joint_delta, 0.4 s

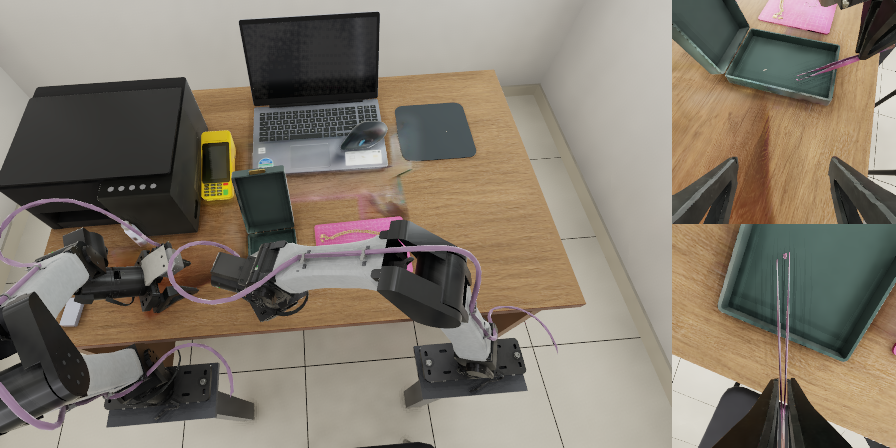R joints 72 117 83 -49 7 44, 147 71 58, 15 8 -99, 46 -89 0, 5. L joints 23 76 33 -52 50 95, 199 254 99, 25 -73 -64, -94 -33 1, 60. Camera -112 -42 858, 47 -2 -88, -8 -100 -2

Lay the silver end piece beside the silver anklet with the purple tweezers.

R501502493504502496499 L500500500500500500499
